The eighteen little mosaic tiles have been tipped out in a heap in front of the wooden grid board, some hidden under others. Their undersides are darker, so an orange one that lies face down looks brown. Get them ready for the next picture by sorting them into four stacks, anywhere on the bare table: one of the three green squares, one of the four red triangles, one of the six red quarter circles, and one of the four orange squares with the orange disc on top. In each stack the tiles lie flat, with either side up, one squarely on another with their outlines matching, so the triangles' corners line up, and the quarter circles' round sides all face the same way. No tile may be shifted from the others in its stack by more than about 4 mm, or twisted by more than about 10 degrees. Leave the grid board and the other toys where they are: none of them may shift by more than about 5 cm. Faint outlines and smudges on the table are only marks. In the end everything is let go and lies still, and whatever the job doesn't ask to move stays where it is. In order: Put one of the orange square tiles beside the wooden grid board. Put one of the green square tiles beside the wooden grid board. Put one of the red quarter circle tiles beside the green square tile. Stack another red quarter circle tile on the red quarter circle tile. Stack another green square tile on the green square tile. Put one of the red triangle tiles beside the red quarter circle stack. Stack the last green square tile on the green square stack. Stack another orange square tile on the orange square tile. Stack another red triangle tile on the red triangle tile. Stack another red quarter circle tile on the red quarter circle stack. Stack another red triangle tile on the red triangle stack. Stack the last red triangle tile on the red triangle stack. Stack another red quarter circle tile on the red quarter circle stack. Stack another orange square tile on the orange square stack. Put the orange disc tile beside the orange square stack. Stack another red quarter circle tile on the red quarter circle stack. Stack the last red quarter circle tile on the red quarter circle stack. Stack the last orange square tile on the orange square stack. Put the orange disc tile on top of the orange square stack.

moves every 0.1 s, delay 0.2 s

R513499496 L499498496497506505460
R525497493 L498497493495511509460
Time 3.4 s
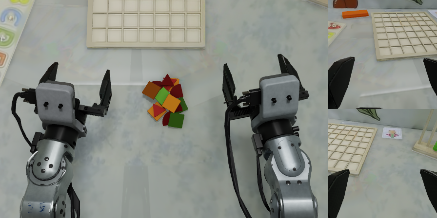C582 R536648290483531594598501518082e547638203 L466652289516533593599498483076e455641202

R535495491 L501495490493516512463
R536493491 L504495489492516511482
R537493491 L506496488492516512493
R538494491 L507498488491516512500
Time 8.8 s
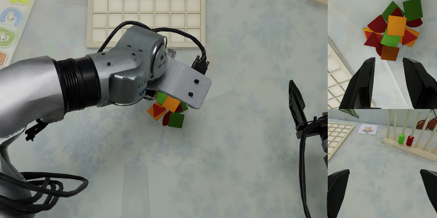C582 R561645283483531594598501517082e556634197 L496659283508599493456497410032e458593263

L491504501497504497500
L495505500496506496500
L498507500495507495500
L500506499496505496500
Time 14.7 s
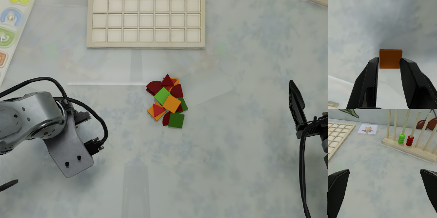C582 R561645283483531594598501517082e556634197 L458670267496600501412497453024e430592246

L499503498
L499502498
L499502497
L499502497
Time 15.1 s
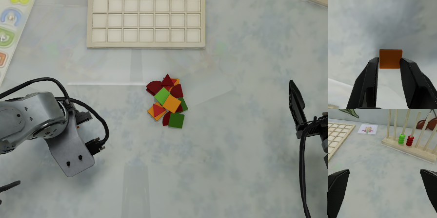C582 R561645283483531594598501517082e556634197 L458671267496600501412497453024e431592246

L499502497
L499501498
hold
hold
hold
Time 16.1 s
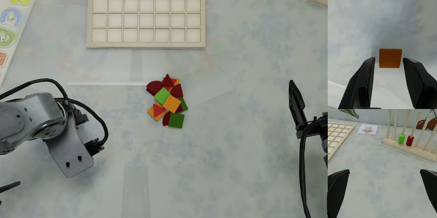C582 R561645283483531594598501517082e556634197 L458671267496600501412497453032e431592246

hold
L500493500
L500486500
L507483500503506500500
L514484499504511500500
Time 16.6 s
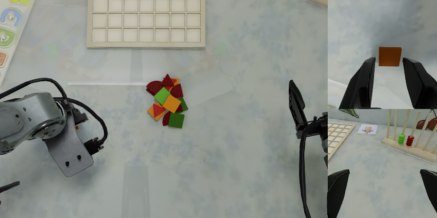C582 R561645283483531594598501517082e556634197 L457669268495600502412497453032e430591246

L526487499506515502500
L534488500507516503500
L542490500507516503500
L542491501507514502500
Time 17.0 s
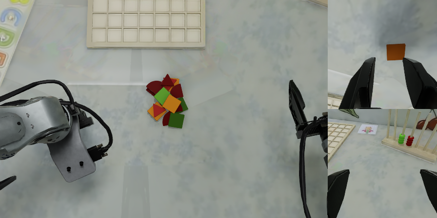C582 R561645283483531594598501517082e556634197 L466665266494600508405497469032e433591249

L536493502506510501500
L536493502506509502500
L538494502506509502500
L540495501506510502500e533512519
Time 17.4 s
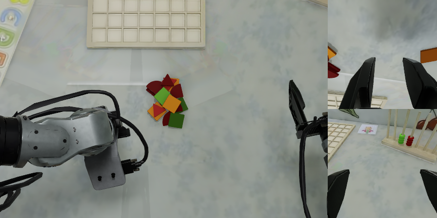C582 R561645283483531594598501517082e556634197 L477663266493599514402496480032e441593256

L539495502506510502500e534512516
L540495503506510503500
L536495504506509502500
L530495504506508502500
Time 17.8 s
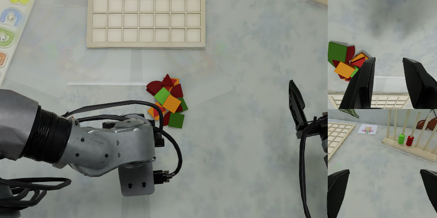C582 R561645283483531594598501517082e556634197 L494663264492598520400493496032e454597262

L525496505506507502500
L524496505506507502500
L519496504505506502500
L516496504505508503500
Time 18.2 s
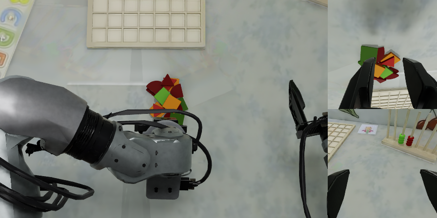C582 R561645283483531594598501517082e556634197 L502662264491596525401489505032e465598264

L513496504505509503500e520490500
L512497503505510503500e519488499
L506498502503506502500
L503503501501503501500
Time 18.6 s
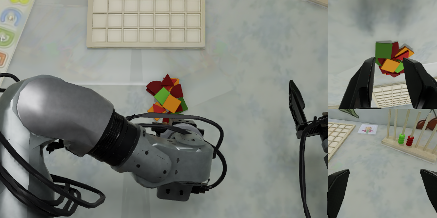C582 R561645283483531594598501517082e556634197 L506661265490594532402486513032e470597264

L501504504
L502506505
L502505503
L502502502
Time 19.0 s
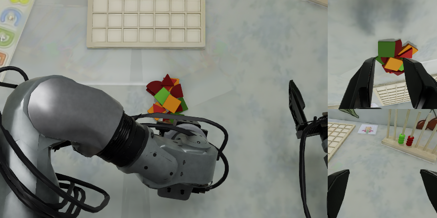C582 R561645283483531594598501517082e556634197 L506663266490594532402484515032e472596264

L502500501
L502499501
L502499501
L502499501
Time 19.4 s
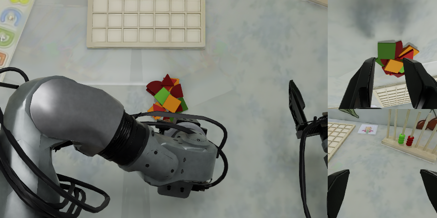C582 R561645283483531594598501517082e556634197 L506664266489594532402484515032e472596264

L502499501
L502499501
hold
hold
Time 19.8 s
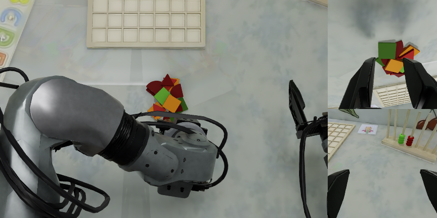C582 R561645283483531594598501517082e556634197 L507664266490594532402484515032e473597264

hold
L501504502
L501509504502500500500
L500511505
L499511504
L498510504
L498510503
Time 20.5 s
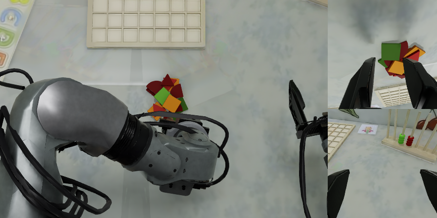C582 R561645283483531594598501517082e556634197 L508666268491593534402485515032e473598264

L497509502
L497507501
L498507501
L498505500
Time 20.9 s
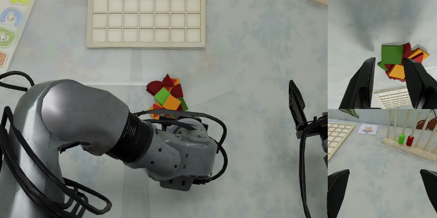C582 R561645283483531594598501517082e556634197 L507669269491593534402485515032e474599263

L498503500
L498502499
L498502499
L498502499
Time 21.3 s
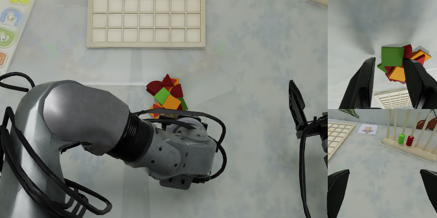C582 R561645283483531594598501517082e556634197 L507670269490593534402484515032e474600263

L498502499
L498501499
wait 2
L499500500501499500483
L499500500501499500483
L500500500500500500491
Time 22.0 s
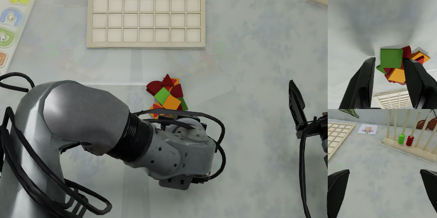C582 R561645283483531594598501517082e556634197 L507670269490593534402484515025e474600263

L500500498499501501492
L500500498500501501492
L500500499500500500492
hold
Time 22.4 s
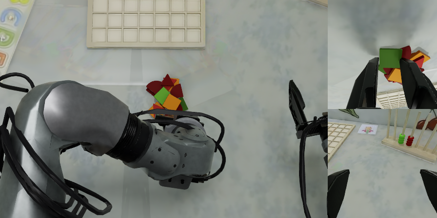C582 R561645283483531594598501517082e556634197 L507670269490593535402484514024e474600263

hold
L500493499
L501486498
L495478501497500499490
L488474503493499499490
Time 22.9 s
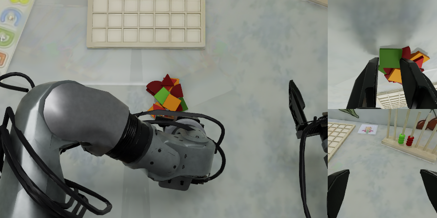C582 R561645283483531594598501517082e556634197 L507668269490593535403484516024e472598264

L476478507491499498490
L471483507491501498490
L475489506493501498490
L474493506493502499490
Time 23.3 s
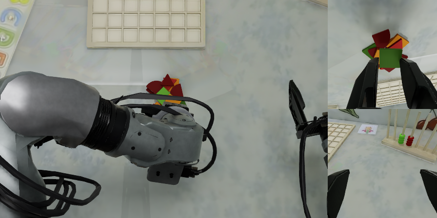C582 R561645283483531594598501517082e556634197 L499660272491596528402486514024e464592264

L469497508493502499490
L463497512494501499490
L462499514494501499490
L462502515494501499490
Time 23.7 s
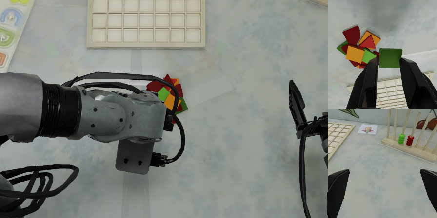C582 R561645283483531594598501517082e556634197 L488659275493598519402490515024e452587261

L461503516494501499490
L461507516494501499490
L463509515494500499490
L468510513495500500490
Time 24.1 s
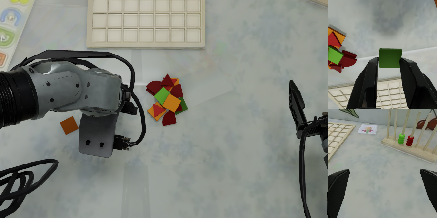C582 R561645283483531594598501517082e556634197 L476660279495599512402493517024e445586258

L476513509495499500490
L482514507495499500490
L487514506496499499490
L489511506497499499490
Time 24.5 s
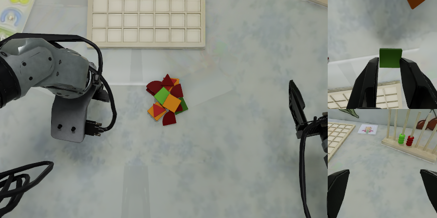C582 R561645283483531594598501517082e556634197 L467665282496600504402496518024e444588257

L492507505
L495506504
L497506503
L498508503
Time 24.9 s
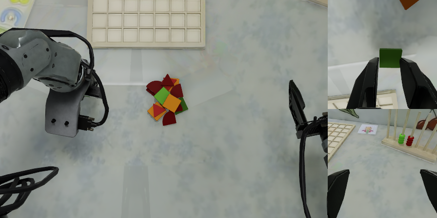C582 R561645283483531594598501517082e556634197 L465668283497600501402497518024e445591258

L497508505
L497508505
L497506505
L498503504
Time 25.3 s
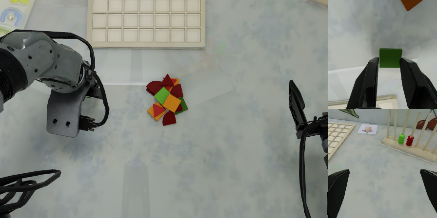C582 R561645283483531594598501517082e556634197 L465670283497600501402497519024e446592259

L497501503
L497501503
L497500503
L497500503
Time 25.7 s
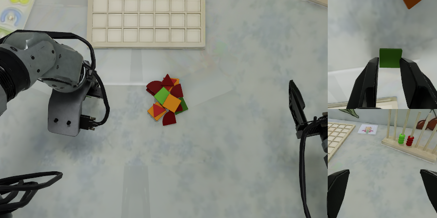C582 R561645283483531594598501517082e556634197 L465671283498600501402497519024e446593259

L498500502
hold
hold
hold
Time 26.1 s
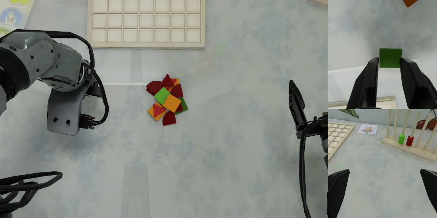C582 R561645283483531594598501517082e556634197 L465671284497600502402497518024e446593259

hold
L500500500500500500514
L500500500500500500508
L501500500500500500505
hold
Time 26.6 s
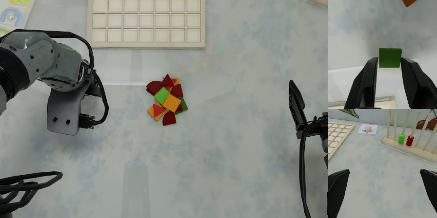C582 R561645283483531594598501517082e556634197 L465671284497600502402497518033e446593259

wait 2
L500493500
L500486500
L507480498501504500500
L514479495502507500500
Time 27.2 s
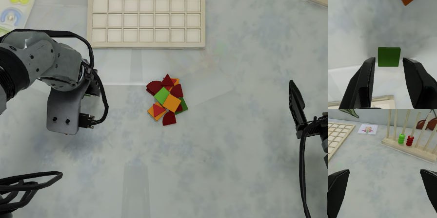C582 R561645283483531594598501517082e556634197 L464668285496600503402495518032e446591259

L527481491503509501500
L536484490504509501500
L531490491503506500500
L532492491502506499500
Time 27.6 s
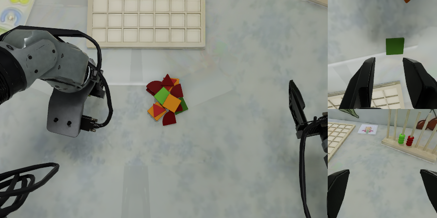C582 R561645283483531594598501517082e556634197 L470663283494600507404492527032e447588259

L535493492503505500500
L539492491503506500500
L540493490503506500500
L541493490503506500500
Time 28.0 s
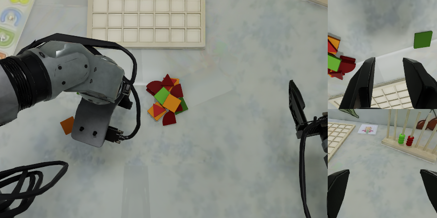C582 R561645283483531594598501517082e556634197 L482661280494599511406490534032e452587261

L539494491503506500500
L534495492503505500500
L529496494503504500500e518505504
L526496494502504500500e516505503
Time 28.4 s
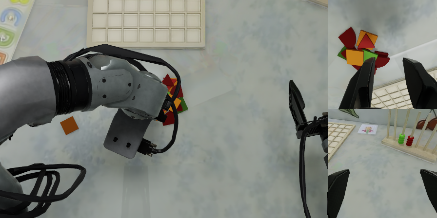C582 R561645283483531594598501517082e556634197 L496660276493599515410487542032e461587263

L521497495502503500500
L517497497502504500500
L514498497502504500500
L512498498502505501500
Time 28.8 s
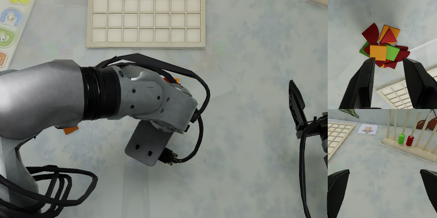C582 R561645283483531594598501517082e556634197 L502660274493598518412485546032e466589264

L510497499502504500500
L506500502
L503502504
L503505504
